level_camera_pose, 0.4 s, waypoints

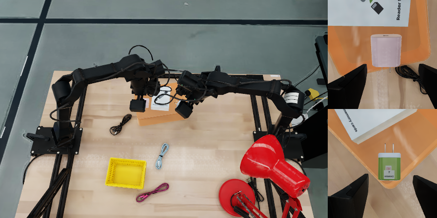R 105 895 460, -29 93 21, 57 0 82, 47. L -96 895 475, 0 100 0, -6 0 -100, 58. Camera 1031, 1 90 43, 100 -1 0
R526724365471593521557500582047 L476724369500600500494500400058

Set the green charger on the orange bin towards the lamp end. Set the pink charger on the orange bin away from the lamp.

R529719364471593521557500582080 L473719367500600500494500400080
